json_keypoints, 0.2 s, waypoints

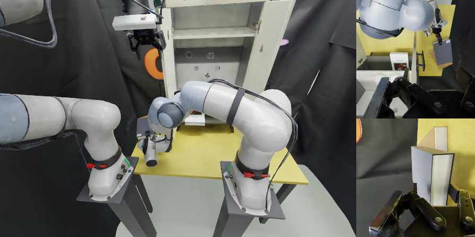R 442 294 73, 92 35 -19, -18 -6 -98, 62. L 245 113 708, 24 0 -97, 0 100 -1, 88. Camera -382 -82 862, 80 12 -59, 11 -99 -6
{"right": {"points": [332.1, 252.5, 95.9, 449.6, 296.7, 113.6, 435.0, 292.0, 33.1]}, "left": {"points": [217.2, 113.6, 824.3, 245.3, 167.0, 707.4, 245.6, 59.0, 708.0]}}

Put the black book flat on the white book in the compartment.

{"right": {"points": [340.1, 261.5, 85.7, 458.9, 302.1, 103.6, 444.4, 297.3, 23.0]}, "left": {"points": [215.8, 113.1, 824.1, 245.0, 166.5, 707.4, 245.0, 58.6, 707.9]}}
